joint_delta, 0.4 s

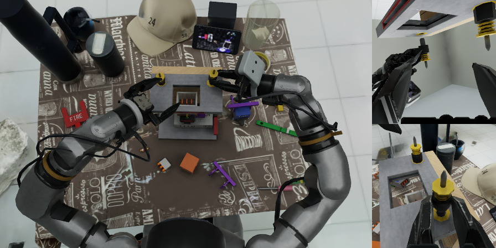R joints -86 -62 56 23 73 27 53, 380 -53 276, 33 87 -38, 93 -36 0, 18. L joints -97 77 -51 -12 82 -53 5, 333 55 302, 62 -67 -42, 77 62 16, 61. Camera 103 1 873, 27 2 -96, 1 -100 -2

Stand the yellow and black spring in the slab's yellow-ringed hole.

R512503505497496491497482 L500500500500500500500499
